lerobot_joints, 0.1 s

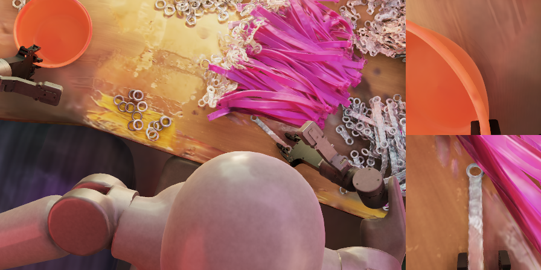R joints -31 34 -1 -127 -4 30 54, 267 -110 15, 31 67 -68, 90 -43 -1, 28. L joints 66 57 -62 -102 16 -26 -56, 275 554 84, 48 -6 -87, -87 11 -48, 8. Camera 70 60 1047, 15 4 -99, 28 -96 0
{"right_j1.pos": -30.6, "right_j2.pos": 33.9, "right_j3.pos": -1.1, "right_j4.pos": -127.2, "right_j5.pos": -4.0, "right_j6.pos": 29.6, "right_j7.pos": 54.2, "right_grip.pos": 40, "left_j1.pos": 66.1, "left_j2.pos": 56.8, "left_j3.pos": -61.9, "left_j4.pos": -101.5, "left_j5.pos": 16.1, "left_j6.pos": -25.7, "left_j7.pos": -55.9, "left_grip.pos": 11}

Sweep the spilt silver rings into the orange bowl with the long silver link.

{"right_j1.pos": -30.6, "right_j2.pos": 34.1, "right_j3.pos": -0.8, "right_j4.pos": -127.1, "right_j5.pos": -4.1, "right_j6.pos": 29.6, "right_j7.pos": 54.2, "right_grip.pos": 39, "left_j1.pos": 66.1, "left_j2.pos": 56.8, "left_j3.pos": -61.9, "left_j4.pos": -101.5, "left_j5.pos": 16.1, "left_j6.pos": -25.7, "left_j7.pos": -55.9, "left_grip.pos": 0}
